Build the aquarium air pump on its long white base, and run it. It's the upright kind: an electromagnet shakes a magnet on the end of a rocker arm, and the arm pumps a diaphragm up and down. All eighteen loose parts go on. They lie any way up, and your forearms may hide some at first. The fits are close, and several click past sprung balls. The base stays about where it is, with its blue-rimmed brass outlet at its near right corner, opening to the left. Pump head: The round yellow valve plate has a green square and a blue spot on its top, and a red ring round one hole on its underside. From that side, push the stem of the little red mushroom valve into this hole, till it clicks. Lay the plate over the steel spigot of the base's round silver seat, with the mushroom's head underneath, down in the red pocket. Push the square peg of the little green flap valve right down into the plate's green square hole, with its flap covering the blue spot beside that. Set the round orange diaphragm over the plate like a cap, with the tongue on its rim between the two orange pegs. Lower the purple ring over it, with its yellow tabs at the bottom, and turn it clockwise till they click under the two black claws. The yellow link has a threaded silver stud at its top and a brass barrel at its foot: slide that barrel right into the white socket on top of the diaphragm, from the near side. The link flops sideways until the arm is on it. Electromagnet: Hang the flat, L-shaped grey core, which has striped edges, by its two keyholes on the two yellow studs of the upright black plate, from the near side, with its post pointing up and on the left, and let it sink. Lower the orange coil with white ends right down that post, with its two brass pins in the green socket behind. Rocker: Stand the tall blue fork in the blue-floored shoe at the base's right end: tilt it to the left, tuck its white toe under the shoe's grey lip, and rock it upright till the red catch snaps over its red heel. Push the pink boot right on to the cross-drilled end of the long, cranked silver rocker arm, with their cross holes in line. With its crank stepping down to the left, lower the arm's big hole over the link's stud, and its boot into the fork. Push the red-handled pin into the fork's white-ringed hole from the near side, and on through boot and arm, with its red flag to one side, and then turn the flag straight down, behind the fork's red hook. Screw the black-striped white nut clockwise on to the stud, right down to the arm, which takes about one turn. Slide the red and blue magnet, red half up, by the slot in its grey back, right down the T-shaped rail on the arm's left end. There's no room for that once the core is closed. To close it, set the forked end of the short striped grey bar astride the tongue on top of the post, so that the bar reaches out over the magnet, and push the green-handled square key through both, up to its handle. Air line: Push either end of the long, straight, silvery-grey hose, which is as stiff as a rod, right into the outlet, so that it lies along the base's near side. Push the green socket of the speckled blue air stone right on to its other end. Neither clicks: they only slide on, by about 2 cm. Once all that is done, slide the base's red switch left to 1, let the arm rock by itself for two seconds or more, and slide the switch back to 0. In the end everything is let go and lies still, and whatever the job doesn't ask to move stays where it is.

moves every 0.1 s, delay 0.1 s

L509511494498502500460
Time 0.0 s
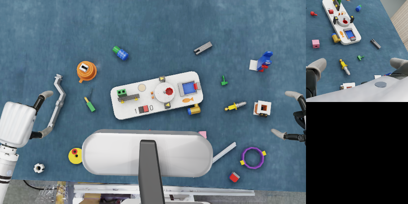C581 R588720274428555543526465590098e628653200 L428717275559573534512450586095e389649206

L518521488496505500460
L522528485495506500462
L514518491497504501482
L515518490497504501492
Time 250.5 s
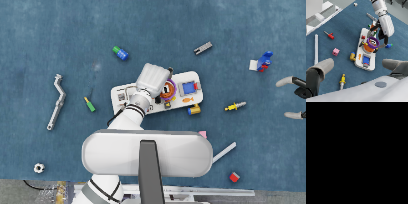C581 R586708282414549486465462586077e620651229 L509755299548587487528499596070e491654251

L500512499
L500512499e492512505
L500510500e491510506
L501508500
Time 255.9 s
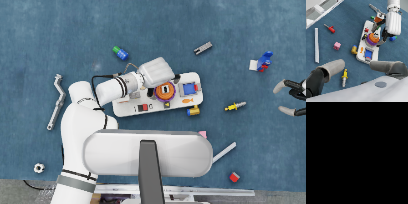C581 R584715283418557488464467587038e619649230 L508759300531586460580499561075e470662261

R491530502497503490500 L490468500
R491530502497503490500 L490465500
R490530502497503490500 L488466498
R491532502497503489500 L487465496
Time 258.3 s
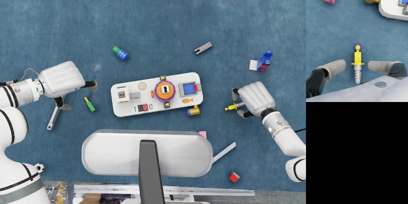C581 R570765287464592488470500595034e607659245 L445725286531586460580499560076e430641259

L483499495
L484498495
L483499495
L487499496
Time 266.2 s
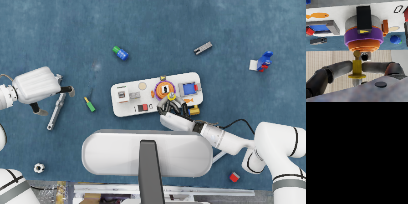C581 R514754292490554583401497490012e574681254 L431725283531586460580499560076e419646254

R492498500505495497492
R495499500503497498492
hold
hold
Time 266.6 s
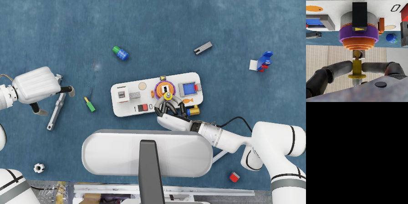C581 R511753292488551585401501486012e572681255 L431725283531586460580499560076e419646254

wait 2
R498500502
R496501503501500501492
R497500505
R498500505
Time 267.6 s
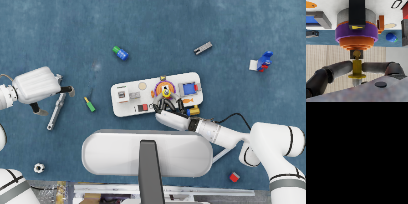C581 R510753295487550586401500485012e571681255 L431725283531586460580499560076e419646254

R500499510
R500500511
R500500506
R499500506
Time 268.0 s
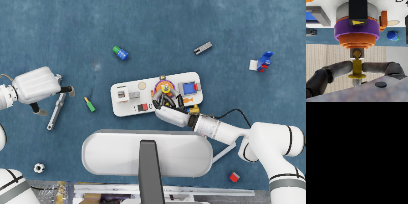C581 R510753298487550586401500485012e571681255 L431725283531586460580499560076e419646254

R499500507
R500499505
R500500502
hold
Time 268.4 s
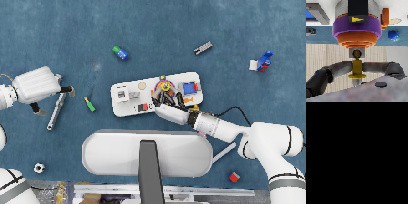C581 R509753300487550586401500485012e571681255 L431725283531586460580499560076e419646254

R501500500
R501500499
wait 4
R500500500500501500522
R500500500500501500522
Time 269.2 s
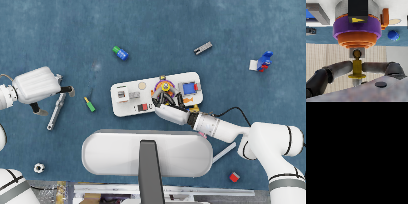C581 R509753299487549586401501485012e571681255 L431725283531586460580499560076e419646254

R500500500499500500515
hold
hold
hold
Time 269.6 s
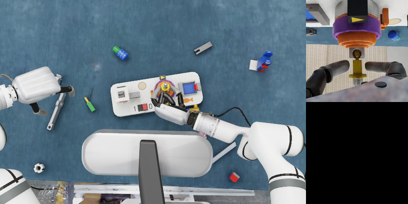C581 R510753299488550586401500486024e571681255 L431725283531586460580499560076e419646254

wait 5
R503504486500500500526
R505508472500500500526
R504509475499500500515
R512493486496503504500
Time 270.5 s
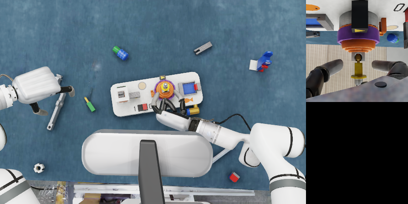C581 R511755293488549586401501485045e572682254 L431725283531586460580499560077e419646254

R523478493494506507500
R533467501492508508500
R536463507491508509500
R537463511491509509500
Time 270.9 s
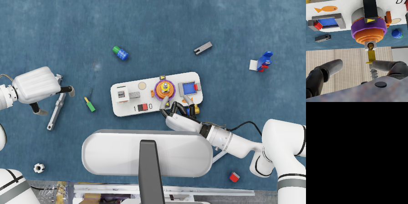C581 R520746290489557582401491493046e579677255 L431725283531586460580499560077e419646254

R538467511491510509500
R537474511491509509500
R535481510492509509500
R526488507495507507500
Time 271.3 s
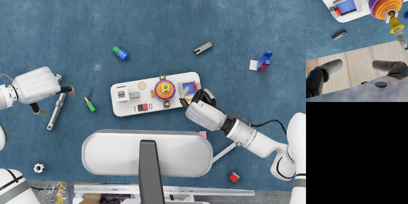C581 R534735294490566574403477508046e588667256 L431725283531586460580499560077e419646254

R527491507493507507500
R532492509491508509500
R525493509495506506500
R525495509495507506500
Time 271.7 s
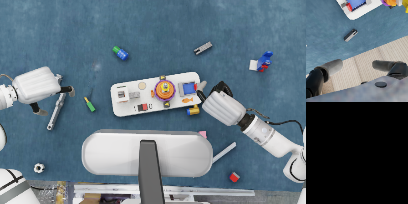C581 R546731296489573567408467521046e595663253 L431725283531586460580499560077e419646254

R531496509491509509500
R525497509495507506500
R524497509495506506500
R528498510491508509500
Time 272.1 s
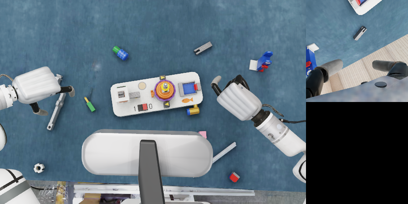C581 R555730298487578561414461533046e599662251 L431725283531586460580499560077e419646254

R535498513491511509500
R534499513490511510500
R532499512490511510500
R532498513491511509500
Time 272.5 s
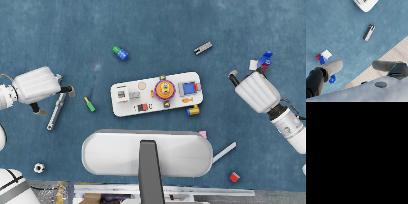C581 R567730302481585550427454550046e604660248 L431725283531586460580499560077e419646254

R529499512490510510500
R529499513490510510500
R527499513490510510500
R526499512490511510500
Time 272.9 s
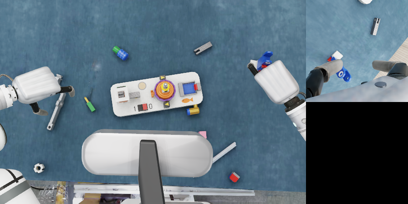C581 R577730306473588540442453567046e607656245 L431725283531586460580499560077e419646254

R525499512490511509500
R523499512490510509500
R521499512489510510500
R519499512490510510500
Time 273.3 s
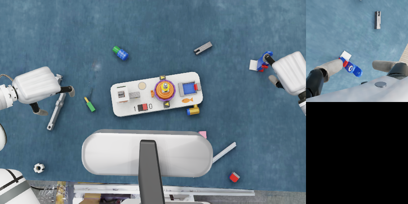C581 R586730309464588530461457581046e608652244 L431725283531586460580499560077e419646254

R518500512490510509500
R517501512490510510500
R516503512490510510500
R515506512489510509500
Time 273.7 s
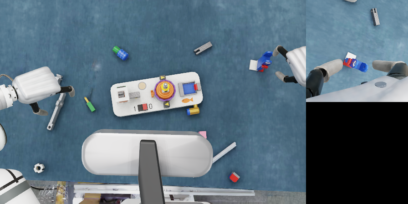C581 R593731313453586522479465591046e608649244 L431725283531586460580499560077e419646254

R513511512489510510500
R512515512490510510500
R511524509490509509500
R509530508490509508500
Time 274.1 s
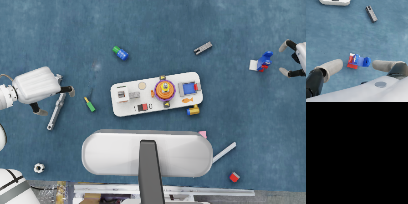C581 R598736317443580517497478597046e608650245 L431725283531586460580499560077e419646254

R507530507492507506500
R504528506494505506500
R504529505495505506500
R503530503495504505500
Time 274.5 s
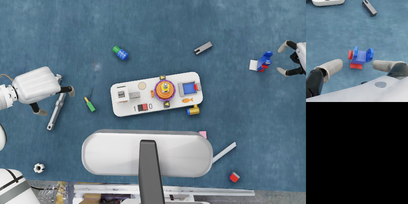C581 R601747320436576514509489599046e606657246 L431725283531586460580499560077e419646254

R501521502496503503500
R501517502497502502500
R501515503497502503500
R501516501497502502500
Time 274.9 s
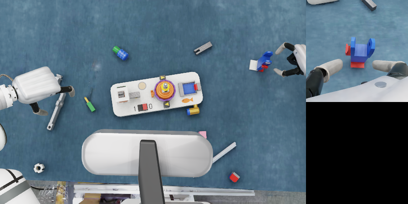C581 R602755321433573513514494599046e605665245 L431725283531586460580499560077e419646254

R501513501
R501510501499501501500
R501509501498501502500
R501510500
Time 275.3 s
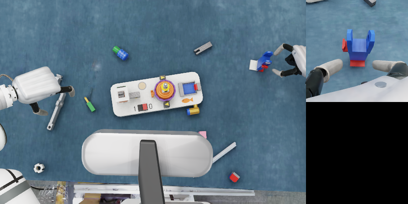C581 R602759322431571513516497599046e604670245 L431725283531586460580499560077e419646254

R501510500499501500500
R501509500498502501500
R500505501
R500502500
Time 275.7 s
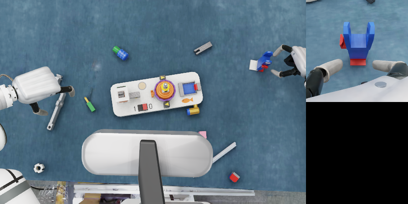C581 R603762322430571513518500598046e604673244 L431725283531586460580499560077e419646254

R500502499
hold
hold
hold
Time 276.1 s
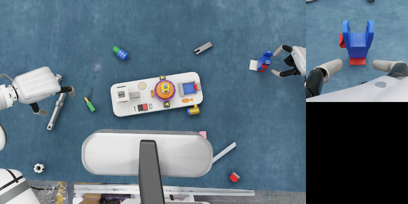C581 R603763322430571513518500598046e603674244 L431725283531586460580499560077e419646254

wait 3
R493507502
R487513503
R485515502
R490509502
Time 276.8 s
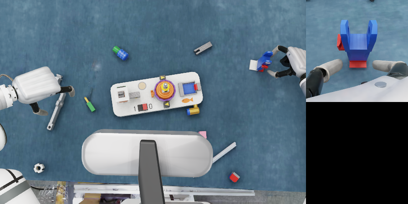C581 R600766323431571512518500598047e602676244 L431725283531586460580499560077e419646254

R492507502
R493506502
R493506502
R494505502
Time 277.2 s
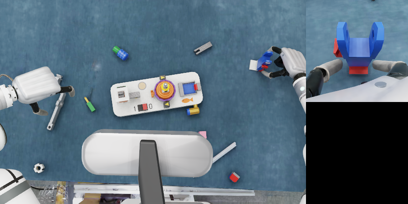C581 R597769323430571512518500598047e600679244 L431725283531586460580499560077e419646254

R495504502
R495504501
R495504502
R496504502
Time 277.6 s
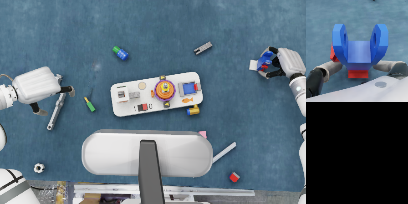C581 R595771324430571512518500598047e599681244 L431725283531586460580499560077e419646254

R498502501
hold
hold
hold
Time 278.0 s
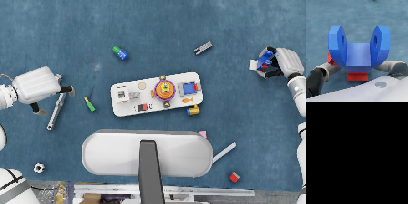C581 R594772324430571512518500598047e598682243 L431725283531586460580499560077e419646254

R500500500500500500460
R500500500500500500460
R500500500500500500470
R500499500501500500470
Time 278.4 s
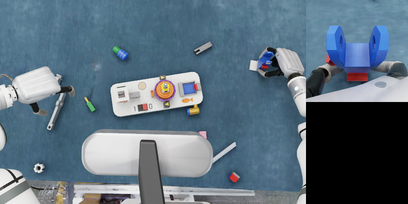C581 R594772324430571512518500598035e598682243 L431725283531586460580499560077e419646254

R500499500501500500470
hold
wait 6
R499485500
R499469500
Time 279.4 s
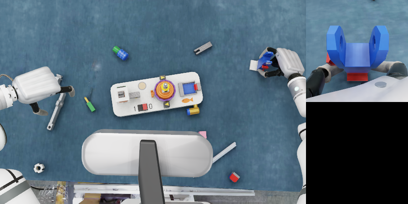C581 R593771323431571512517501599035e599678245 L431725283531586460580499560077e419646254

R489464500501498499490
R479472495501497497490
R475483491500497498490
R475488492500497497490
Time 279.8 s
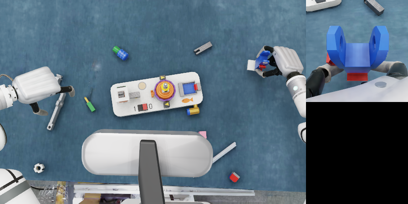C581 R587761321433573510514499599035e600666249 L431725283531586460580499560077e419646254

R472492491500496496490
R467494489500495497490
R468495489501495496490
R467496489501495496490
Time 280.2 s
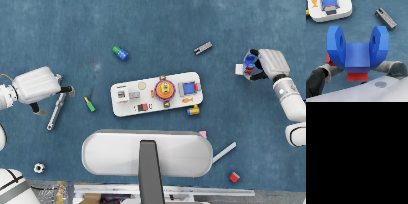C581 R576759317437577505507499600035e597660252 L431725283531586460580499560077e419646254

R466497489500496496490
R466498489500496496490
R464498487500495496490
R465499487500495496490
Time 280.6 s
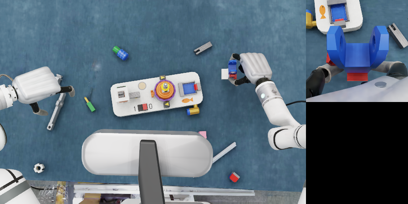C581 R562758313443582502500498600035e591657256 L431725283531586460580499560077e419646254

R465499487500495496490
R465500487500495496490
R472500490500496498490
R474501491500496498490
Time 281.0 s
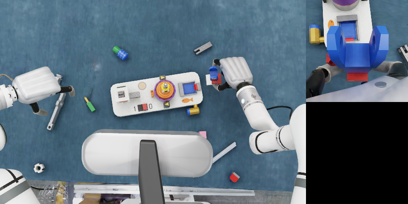C581 R547758308448585497492498600035e582656259 L431725283531586460580499560077e419646254

R476502491500496496490e477500505
R479501492500497498490e479500504
R485503493500498498490
R488504495500498498490
